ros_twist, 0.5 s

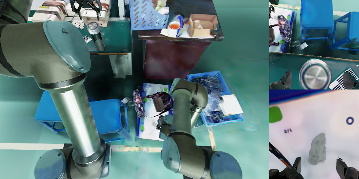R 283 -211 213, 4 13 -99, -95 30 0, 64. L 715 267 1035, -18 3 -98, -9 99 4, 88. Camera 71 7 1531, 40 1 -91, 1 -100 -1

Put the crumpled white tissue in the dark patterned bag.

right_twist: {linear: {x: 0.001, y: 0.005, z: -0.050}, angular: {x: 0.00, y: 0.00, z: 0.00}}
right_gripper: {position: 0.064}
left_twist: {linear: {x: 0.000, y: 0.000, z: 0.000}, angular: {x: 0.00, y: 0.00, z: 0.00}}
left_gripper: {position: 0.088}
